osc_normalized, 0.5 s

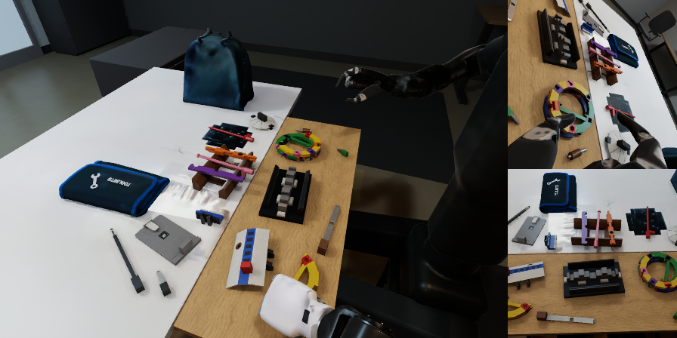R 360 -262 182, 58 68 -45, 71 -16 69, 46, tips 9 86 177, 9 150 190, -6 89 119, -24 94 123, -44 99 121. L 339 300 9, -10 -49 -87, 97 -23 1, 58, tips -14 90 177, -13 168 180, 3 103 116, 23 104 115, 41 111 118. Camera 312 608 570, 28 -72 -63, -93 -36 0

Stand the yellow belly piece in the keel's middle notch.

[0.000, 0.000, 0.000, 0.000, 0.000, 0.000, -0.21, 0.000, 0.000, 0.000, 0.000, 0.000, 0.000, 0.000, 0.000, 0.000, 0.000, 0.000, 0.000, 0.000, 0.000, 0.000, 0.000, -0.001, -0.002, 0.003, -0.003, -0.010, 0.55, 0.001, 0.015, -0.001, 0.001, -0.035, 0.001, 0.000, 0.000, 0.000, 0.000, 0.000, 0.000, 0.000, 0.000, 0.000]
